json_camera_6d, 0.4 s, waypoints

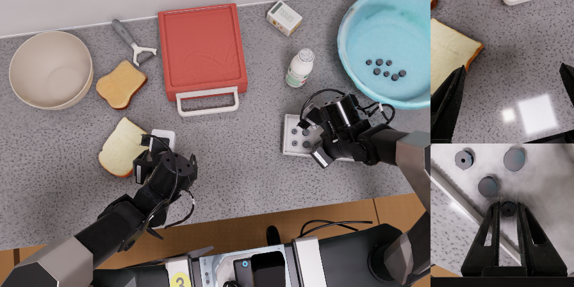R 247 5 971, -18 3 98, 72 -68 15, 15. L -96 29 857, 7 -46 89, 99 11 -2, 94. Camera 987, 0 -22 -98
{"right": {"position": [0.247, 0.005, 0.971], "rotation": [-0.668, -0.737, -0.102, 0.721, -0.675, 0.154], "gripper": 0.015}, "left": {"position": [-0.096, 0.029, 0.857], "rotation": [0.084, -0.883, -0.462, 0.994, 0.107, -0.024], "gripper": 0.094}}

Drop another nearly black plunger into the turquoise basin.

{"right": {"position": [0.248, 0.002, 0.950], "rotation": [-0.670, -0.736, -0.095, 0.720, -0.676, 0.154], "gripper": 0.006}, "left": {"position": [-0.096, 0.029, 0.858], "rotation": [0.084, -0.883, -0.462, 0.994, 0.108, -0.024], "gripper": 0.095}}
